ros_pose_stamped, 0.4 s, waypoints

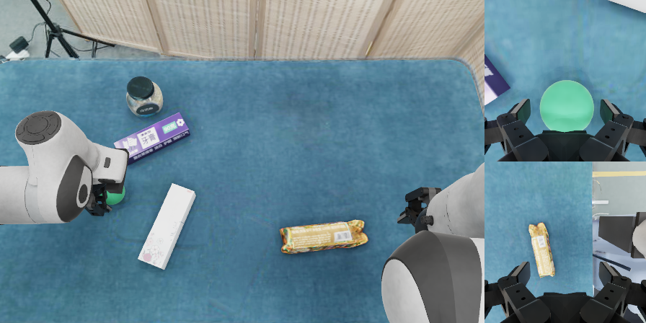R 329 -256 303, -3 -2 -100, -100 -1 3, 85. L 473 329 36, 0 0 -100, -100 -1 0, 85. Camera 232 -8 851, 38 3 -92, 6 -100 0
right_pose: {position: {x: 0.3288, y: -0.2562, z: 0.3034}, orientation: {x: 0.710, y: -0.704, z: -0.003, w: 0.018}}
right_gripper: {position: 0.0850}
left_pose: {position: {x: 0.4731, y: 0.3286, z: 0.0355}, orientation: {x: -0.712, y: 0.703, z: 0.000, w: 0.001}}
left_gripper: {position: 0.0849}

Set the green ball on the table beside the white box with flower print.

left_pose: {position: {x: 0.4716, y: 0.3275, z: 0.0924}, orientation: {x: -0.711, y: 0.703, z: 0.001, w: -0.001}}
left_gripper: {position: 0.0846}
